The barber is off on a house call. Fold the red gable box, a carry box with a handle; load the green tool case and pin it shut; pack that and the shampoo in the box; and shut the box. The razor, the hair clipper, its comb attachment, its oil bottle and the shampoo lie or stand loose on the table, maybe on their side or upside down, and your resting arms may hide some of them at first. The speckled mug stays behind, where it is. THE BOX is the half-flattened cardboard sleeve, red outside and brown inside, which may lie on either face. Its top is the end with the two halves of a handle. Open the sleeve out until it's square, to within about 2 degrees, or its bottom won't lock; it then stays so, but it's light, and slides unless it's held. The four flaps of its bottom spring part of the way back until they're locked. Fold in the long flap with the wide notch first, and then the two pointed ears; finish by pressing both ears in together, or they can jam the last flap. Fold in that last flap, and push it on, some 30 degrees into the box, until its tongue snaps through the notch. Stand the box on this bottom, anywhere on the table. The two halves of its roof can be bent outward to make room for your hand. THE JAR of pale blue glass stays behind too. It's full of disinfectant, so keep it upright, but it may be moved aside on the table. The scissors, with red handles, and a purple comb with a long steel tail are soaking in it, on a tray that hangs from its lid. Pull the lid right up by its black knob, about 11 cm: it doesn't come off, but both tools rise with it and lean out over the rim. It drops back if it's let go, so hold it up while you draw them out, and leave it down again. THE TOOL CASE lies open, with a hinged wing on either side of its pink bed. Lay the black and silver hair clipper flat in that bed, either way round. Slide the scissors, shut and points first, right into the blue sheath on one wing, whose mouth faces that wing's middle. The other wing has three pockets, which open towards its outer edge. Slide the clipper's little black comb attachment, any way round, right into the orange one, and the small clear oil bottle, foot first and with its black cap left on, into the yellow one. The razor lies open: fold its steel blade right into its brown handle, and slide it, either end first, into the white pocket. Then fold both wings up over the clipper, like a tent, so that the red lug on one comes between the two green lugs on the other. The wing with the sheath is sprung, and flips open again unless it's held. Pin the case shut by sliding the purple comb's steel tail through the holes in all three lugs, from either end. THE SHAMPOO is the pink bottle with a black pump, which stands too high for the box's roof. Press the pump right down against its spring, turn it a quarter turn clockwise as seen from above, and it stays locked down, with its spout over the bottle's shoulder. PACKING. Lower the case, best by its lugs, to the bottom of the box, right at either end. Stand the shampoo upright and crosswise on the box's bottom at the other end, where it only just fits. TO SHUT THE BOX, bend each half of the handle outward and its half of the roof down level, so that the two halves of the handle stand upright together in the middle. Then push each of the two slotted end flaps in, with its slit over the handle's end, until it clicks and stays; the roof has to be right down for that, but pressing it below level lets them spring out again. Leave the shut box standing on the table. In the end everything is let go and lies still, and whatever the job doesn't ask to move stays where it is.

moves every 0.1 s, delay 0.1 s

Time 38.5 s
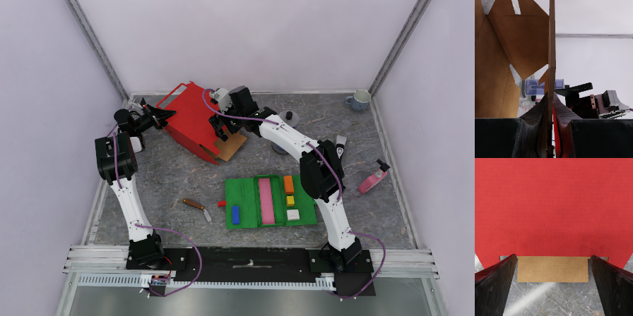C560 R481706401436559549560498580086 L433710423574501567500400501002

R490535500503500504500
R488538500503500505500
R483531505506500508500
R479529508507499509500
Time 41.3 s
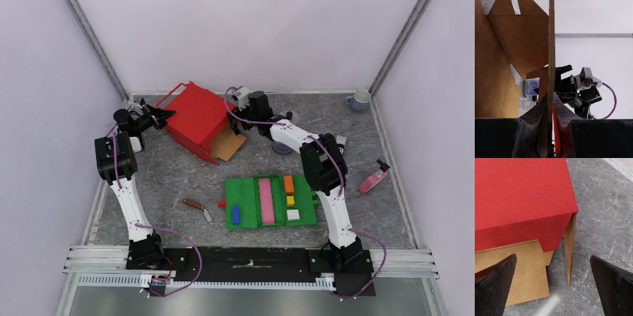C560 R495720418444552565576499565086 L432709423574501567500400501002

R503516501497500496500
R504516500497500496500
R504518501497499495500
R503517501497499495500
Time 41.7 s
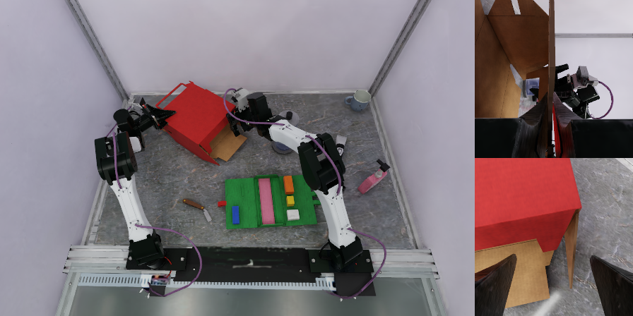C560 R495723418445554564576500565086 L432709423574501567500400501002

R503515501497499496500
R504512500498500496500
R505509499498500496500
R504508499498500496500
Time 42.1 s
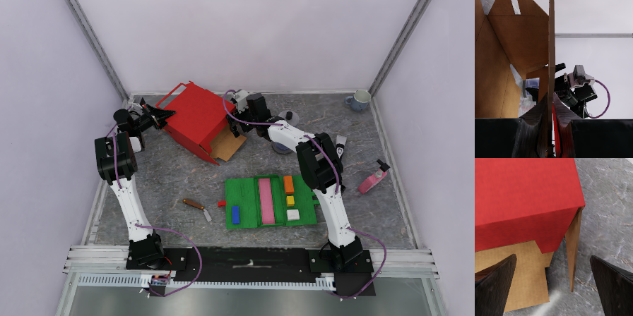C560 R495725418445554564576500566086 L432709423574501567500400501002

R505508500498500496500
R505508500498500496500
R506508500498500496500
R505508499498499496500
R504506498498499497500
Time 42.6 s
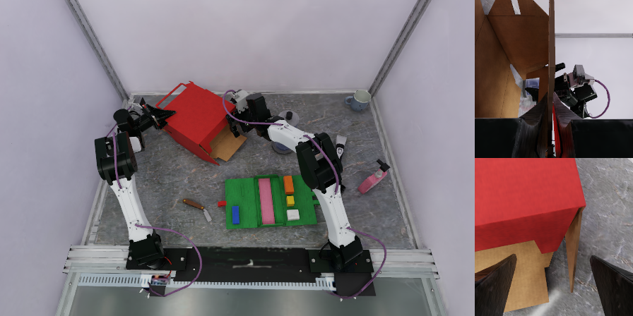C560 R495726418446556563575499566086 L432709423574501567500400501002

R502504499
hold
hold
hold
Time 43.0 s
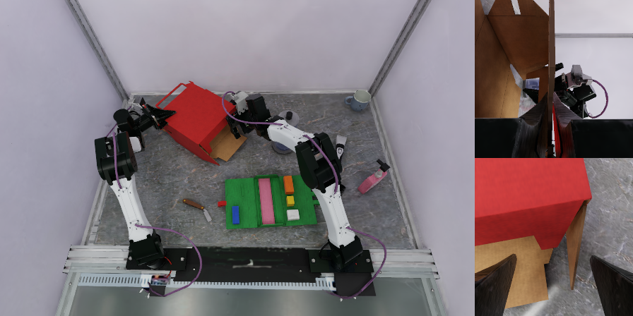C560 R496727418446558562575498567086 L432709423574501567500400501002

hold
R494498493500498500500
R489496486499496499500
R483496481499494499500
R480495478498492498500
R474492478500489500500
R471490480500487501500
